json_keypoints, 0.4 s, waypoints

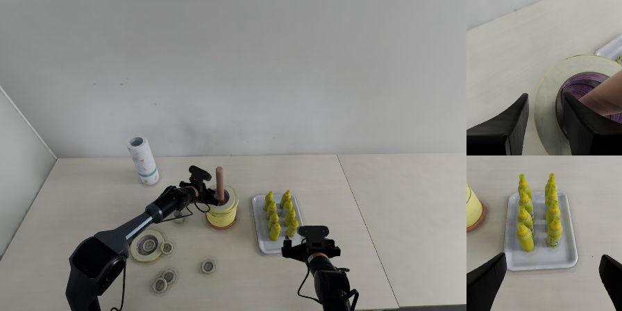R 217 -303 204, 76 -5 -65, -4 -100 3, 99. L 439 4 157, 59 -38 -71, -54 -84 0, 35. Camera -92 -54 963, 66 -4 -75, -4 -100 2
{"right": {"points": [126.2, -297.9, 281.9, 219.3, -244.2, 202.2, 215.0, -362.7, 205.7]}, "left": {"points": [368.6, 49.4, 242.5, 424.4, -19.1, 156.9, 453.9, 27.1, 156.6]}}

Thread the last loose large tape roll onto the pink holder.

{"right": {"points": [126.3, -298.1, 282.1, 219.3, -243.7, 202.2, 215.2, -363.2, 205.6]}, "left": {"points": [349.1, 64.6, 271.3, 404.8, -3.9, 185.4, 434.5, 42.8, 185.3]}}
